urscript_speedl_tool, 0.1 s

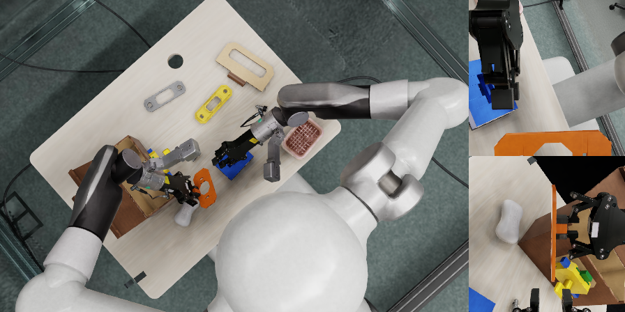R -40 1256 62, -73 44 -52, -62 -74 24, 22. L -111 1266 -20, 62 75 -23, 29 -49 -82, 14. Camera 1421, 0 100 6, 100 0 0

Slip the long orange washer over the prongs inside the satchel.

speedl(in_tool([0.000, 0.000, 0.000, 0.00, 0.00, 0.00]), a=5) # right
rq_move(174) # right
speedl(in_tool([0.000, -0.002, -0.004, 0.00, 0.00, 0.00]), a=5) # left
rq_move(255) # left
